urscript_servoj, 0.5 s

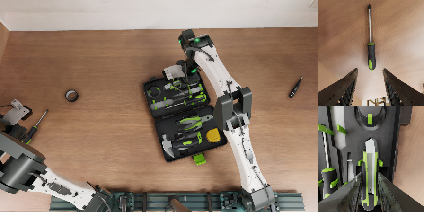R joints 21 158 150 -82 -15 -87, 472 -32 30, -8 24 -97, 96 29 -1, 35. L joints 56 119 94 -60 0 84, 239 591 81, 4 6 -100, -48 -87 -7, 54. Camera 38 45 886, 35 2 -93, 0 -100 -2
servoj([0.3659, 2.7515, 2.6212, -1.4252, -0.2558, -1.5179]) # right
rq_move(162) # right
servoj([0.9804, 2.0726, 1.6374, -1.0499, 0.0069, 1.4637]) # left
rq_move(108) # left

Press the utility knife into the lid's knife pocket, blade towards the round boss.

servoj([0.3683, 2.7677, 2.6299, -1.4224, -0.2561, -1.5177]) # right
rq_move(255) # right
rq_move(107) # left
